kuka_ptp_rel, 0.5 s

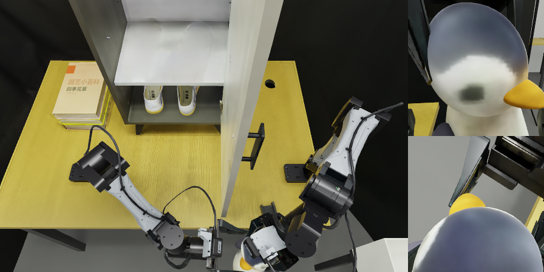R joints 145 92 92 -56 15 21, -309 -135 260, -31 52 -80, 86 51 0, 78. L joints -131 124 73 57 -36 2, -304 -98 218, -8 -99 9, -100 8 3, 97. Camera -414 0 998, 51 0 -86, 0 -100 0

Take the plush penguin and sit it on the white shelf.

R: GRIP(38.0)
L: PTP_REL {A1 1.46, A2 3.02, A3 5.07, A4 -1.91, A5 1.56, A6 -0.09}
L: GRIP(98.0)
